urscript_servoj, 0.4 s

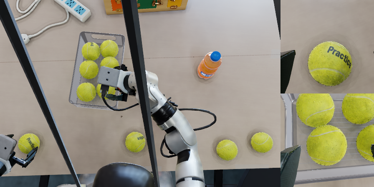R joints -78 -6 36 31 2 46 59, 333 113 107, 10 67 -73, 99 -5 9, 71. L joints 40 38 65 -24 -21 38 -72, 118 343 91, 68 -19 -71, -30 -95 -4, 82. Camera 98 -16 932, 25 3 -97, 13 -99 0
servoj([-1.3676, -0.1004, 0.6264, 0.5327, 0.0352, 0.7977, 1.0366]) # right
rq_move(35) # right
servoj([0.7067, 0.6704, 1.1346, -0.4269, -0.3634, 0.6585, -1.2483]) # left
rq_move(2) # left

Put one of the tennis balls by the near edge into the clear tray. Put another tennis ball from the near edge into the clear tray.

servoj([-1.3673, -0.0983, 0.6147, 0.5360, 0.0375, 0.8024, 1.0343]) # right
rq_move(38) # right
servoj([0.7546, 0.6730, 1.1316, -0.4121, -0.3756, 0.6444, -1.2253]) # left
rq_move(0) # left
